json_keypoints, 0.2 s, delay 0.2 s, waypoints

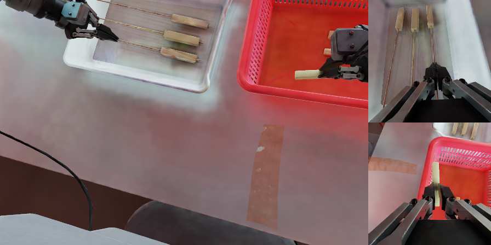R 417 -199 157, -12 51 -85, 98 22 0, 12. L 455 285 54, -1 -56 -83, -100 2 0, 2. Camera 184 -164 845, 13 27 -95, 24 -94 -24
{"right": {"points": [431.0, -260.5, 259.1, 401.8, -202.2, 157.1, 432.5, -195.3, 157.1]}, "left": {"points": [456.2, 351.9, 153.7, 444.2, 285.2, 54.1, 465.8, 284.7, 54.1]}}

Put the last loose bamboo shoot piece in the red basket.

{"right": {"points": [461.8, -298.2, 244.5, 447.2, -236.0, 142.4, 467.2, -234.4, 142.4]}, "left": {"points": [456.2, 351.9, 153.6, 444.9, 285.4, 53.8, 464.9, 284.9, 53.9]}}
